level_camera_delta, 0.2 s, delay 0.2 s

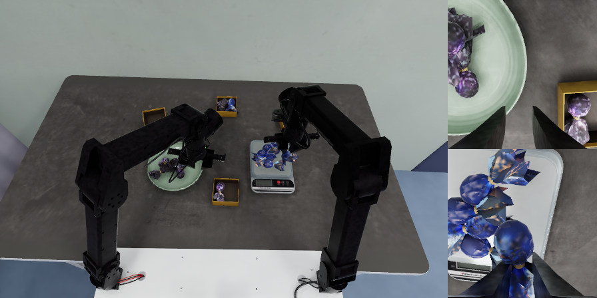R 209 724 470, -2 100 -4, 99 2 10, 17. L -80 736 421, -2 100 4, 99 2 -14, 23. Camera 827, 0 83 55, 100 0 0

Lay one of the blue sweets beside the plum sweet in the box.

R502489502502515498485 L452493548505492499499
